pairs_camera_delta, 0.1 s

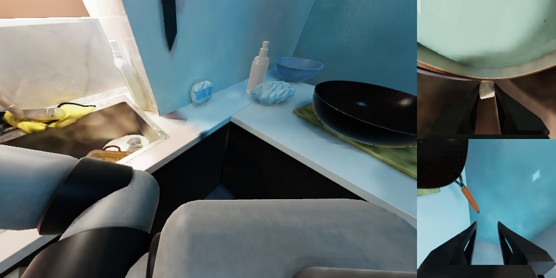R 596 -60 163, 86 -27 44, 4 -82 -57, 41. L -686 171 426, -50 62 60, -29 54 -79, 27. Base. Camera 311, 0 -70 -72

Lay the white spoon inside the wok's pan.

R: position x=+0 y=+0 z=+0 rotation rx=+0.0 ry=+0.0 rz=+0.1 grip=+1 | L: position x=+0 y=-5 z=-9 rotation rx=-0.4 ry=-0.5 rz=+0.5 grip=-15 | base forward=+0 left=+0 turn_left=+0.0
